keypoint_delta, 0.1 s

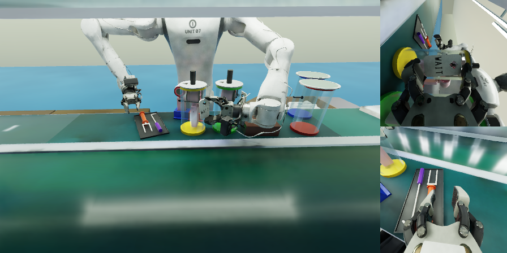R -294 361 811, 35 32 -88, -93 -3 -37, 41. L 62 298 671, -98 1 22, -2 -100 -5, 91. Camera 441, 0 50 87, 100 1 0

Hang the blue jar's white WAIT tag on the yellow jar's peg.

R500500500504500502496500498 L499506502500535501498464499
